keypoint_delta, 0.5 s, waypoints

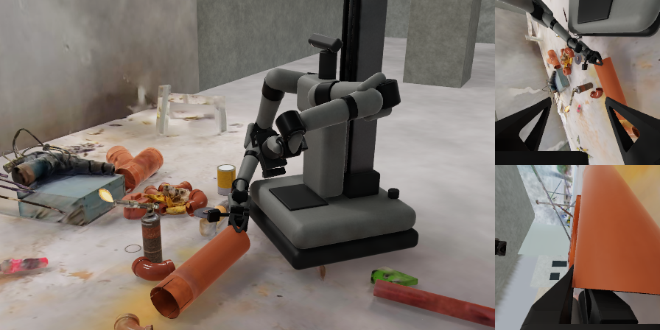R -31 838 1632, 0 11 -99, -12 99 11, 13. L 38 523 1470, -31 61 73, 30 79 -53, 89. Camera 974, 0 34 94, 100 0 0

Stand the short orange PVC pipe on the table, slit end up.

R499495498498509502501483499 L500501500499495502502502497
